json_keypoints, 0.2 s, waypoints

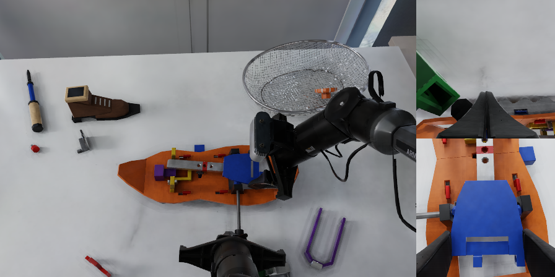R 402 -109 62, 9 55 -83, 99 -10 4, 66. L 272 -49 37, 62 -1 -78, 7 100 4, 0. Camera 83 -6 643, 56 -2 -83, -3 -100 0
{"right": {"points": [391.9, -174.9, 161.8, 359.6, -104.3, 60.8, 444.7, -112.9, 63.8]}, "left": {"points": [197.2, -47.8, 131.0, 272.5, -39.3, 37.5, 271.1, -59.2, 36.7]}}

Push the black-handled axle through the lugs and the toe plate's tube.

{"right": {"points": [388.1, -169.2, 159.4, 371.9, -100.0, 60.1, 416.8, -103.6, 60.4]}, "left": {"points": [216.2, -53.2, 141.6, 293.2, -48.8, 49.1, 291.8, -68.7, 49.1]}}
